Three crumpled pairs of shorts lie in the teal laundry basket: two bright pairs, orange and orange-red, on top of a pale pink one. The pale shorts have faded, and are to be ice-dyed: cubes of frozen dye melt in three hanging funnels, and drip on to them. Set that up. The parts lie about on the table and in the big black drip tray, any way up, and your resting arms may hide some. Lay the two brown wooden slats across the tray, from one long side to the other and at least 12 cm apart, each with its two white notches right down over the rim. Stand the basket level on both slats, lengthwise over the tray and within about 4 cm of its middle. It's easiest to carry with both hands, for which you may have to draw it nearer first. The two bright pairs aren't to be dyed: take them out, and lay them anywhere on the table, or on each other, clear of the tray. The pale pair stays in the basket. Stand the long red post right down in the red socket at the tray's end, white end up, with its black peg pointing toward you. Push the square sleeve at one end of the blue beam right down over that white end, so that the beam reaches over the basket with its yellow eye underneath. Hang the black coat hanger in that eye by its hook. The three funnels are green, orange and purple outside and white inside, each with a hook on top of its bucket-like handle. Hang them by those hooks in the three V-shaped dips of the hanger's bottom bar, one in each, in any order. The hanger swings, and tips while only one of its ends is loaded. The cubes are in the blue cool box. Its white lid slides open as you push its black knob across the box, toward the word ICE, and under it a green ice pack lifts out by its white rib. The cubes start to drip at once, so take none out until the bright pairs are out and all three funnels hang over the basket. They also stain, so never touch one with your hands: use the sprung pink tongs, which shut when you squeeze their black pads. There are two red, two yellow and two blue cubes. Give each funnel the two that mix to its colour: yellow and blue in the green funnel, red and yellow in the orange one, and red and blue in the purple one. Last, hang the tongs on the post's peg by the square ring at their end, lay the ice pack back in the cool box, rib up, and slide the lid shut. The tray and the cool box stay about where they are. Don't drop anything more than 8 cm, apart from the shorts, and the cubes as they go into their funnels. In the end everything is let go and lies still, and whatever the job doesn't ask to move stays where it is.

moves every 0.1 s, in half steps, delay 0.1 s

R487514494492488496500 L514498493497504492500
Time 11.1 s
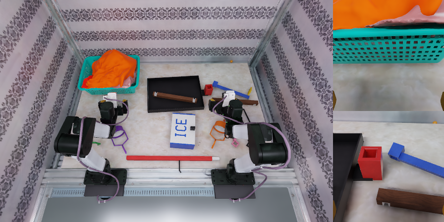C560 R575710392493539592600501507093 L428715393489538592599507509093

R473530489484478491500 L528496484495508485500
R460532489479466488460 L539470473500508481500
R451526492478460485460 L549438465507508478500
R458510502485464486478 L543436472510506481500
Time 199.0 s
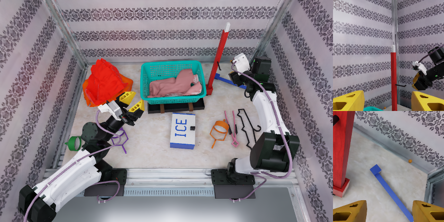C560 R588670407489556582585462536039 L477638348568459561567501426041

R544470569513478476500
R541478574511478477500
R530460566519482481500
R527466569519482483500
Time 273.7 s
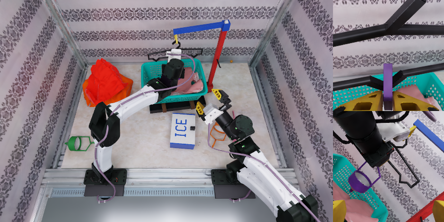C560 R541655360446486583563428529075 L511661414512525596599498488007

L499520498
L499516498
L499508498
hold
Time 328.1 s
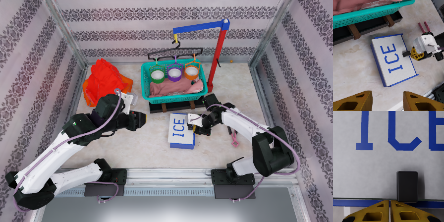C560 R534718348453588500507504600000 L477662338557566549582458460026

R404482541513506506500
R404476547513506508500
R410476545513506508500
R431476544514506510500
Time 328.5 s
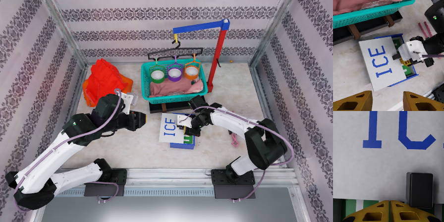C560 R522719348455589497505505600000 L477662338557566549582458460026

R439478543516508509500
R443478542516508509500
R449478542516506509500
R449478542514504510500
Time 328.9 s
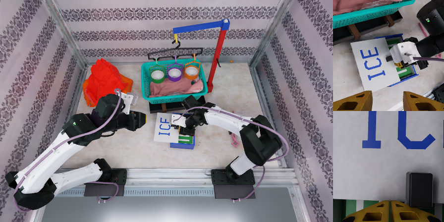C560 R516719348455589498506505600000 L477662338557566549582458460026

R453478540514504510500
R451478541516504509500
R456478539516504509500
R456478539516504509500
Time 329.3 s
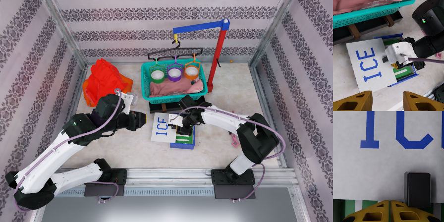C560 R513719349455589498507506600000 L477662338557566549582458460026

R456478539514504510500
R452478538516504509500
R452478538516504509500
R458478538517504511500
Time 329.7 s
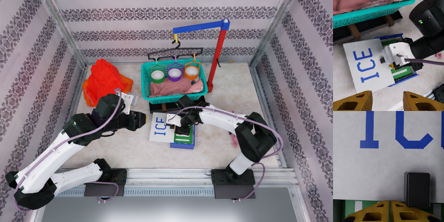C560 R511719349456590498507506600000 L477662338557566549582459460026

R464478536515504512500
R468478537515502512500
R468478537515502512500
R468478537515502512500
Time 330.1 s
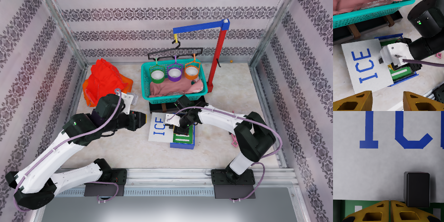C560 R510719349456590498507506600000 L477662338557566549582459460026

R468478537515502512500
R470478534514502510500
R476482528513502508500
R483488517508502506500
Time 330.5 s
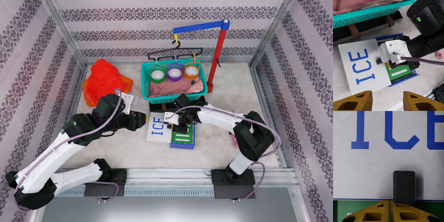C560 R508717352453588502508502600000 L477662338557566549582459460026

R492496507
hold
hold
hold
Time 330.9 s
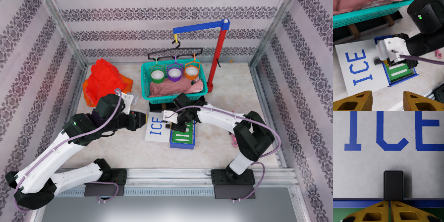C560 R506717354452587505509500600000 L477662338557566549582459460026

R507482495499498498500
R516466490497496497500
R522448490
R528434490497498497500
R541444483497498491540
R558462477493498481540
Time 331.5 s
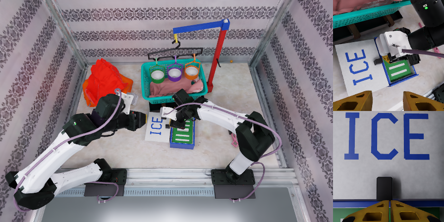C560 R505709356451587507509497600015 L477662338557566549582459460026

R575480473490498467527
R589490475491500457500
R580496474491500463500
R581500471491498463500
